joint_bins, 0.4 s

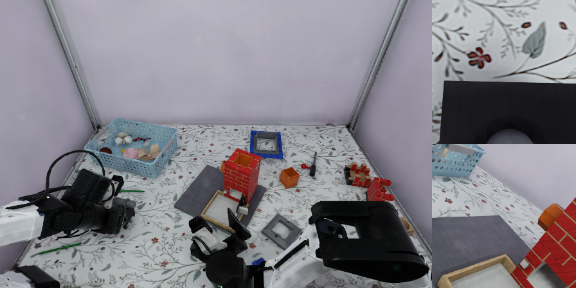R joints 86 128 57 55 73 -18, 191 26 98, 97 21 -7, 22 -81 55, 93. L joints -27 60 24 -23 -8 -12, 229 312 61, 53 -10 -84, -21 -98 -2, 54. Camera -184 17 678, 77 1 -64, 1 -100 -1

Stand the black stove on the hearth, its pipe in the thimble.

128 128 128 128 128 128 255 118 162 163 133 128 127 110
